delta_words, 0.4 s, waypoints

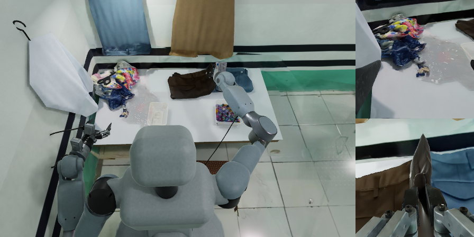R 245 1056 1006, -8 63 77, 100 8 3, 10. L -387 967 574, 19 29 94, 98 3 -21, 101. Camera 1194, 1 85 52, 100 -1 0

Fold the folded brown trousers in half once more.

R left 1 up 2 away 1 tipaway 0 close 10
